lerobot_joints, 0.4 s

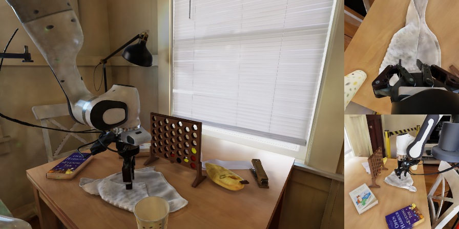R joints 7 23 -3 -134 1 157 45, 513 33 44, -1 0 -100, 66 75 0, 55. Camera 181 -494 446, 70 67 -24, 70 -72 1
{"j1.pos": 6.5, "j2.pos": 22.9, "j3.pos": -2.7, "j4.pos": -133.9, "j5.pos": 1.4, "j6.pos": 156.6, "j7.pos": 44.9, "grip.pos": 63}

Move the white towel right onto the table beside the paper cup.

{"j1.pos": 6.1, "j2.pos": 24.8, "j3.pos": -2.5, "j4.pos": -133.8, "j5.pos": 1.6, "j6.pos": 159.0, "j7.pos": 44.1, "grip.pos": 64}
